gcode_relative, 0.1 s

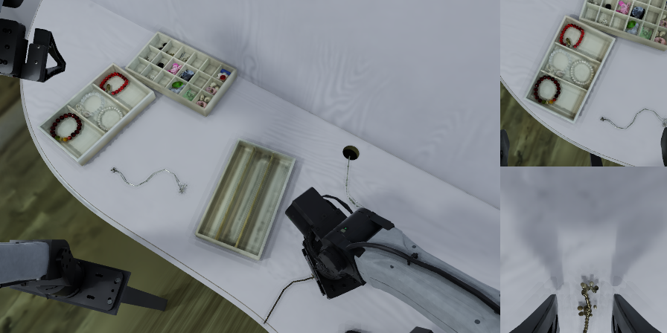R 125 -154 24, -1 -1 -100, -82 -58 1, 37. L 275 362 302, 46 2 -89, 3 -100 -1, 98. Camera -5 -43 736, 39 9 -92, 23 -97 0

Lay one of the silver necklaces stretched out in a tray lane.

T1 G91 G1 X-0.2 Y-0.2 Z-1.9 A0.0 B0.0 C0.0 S35.8
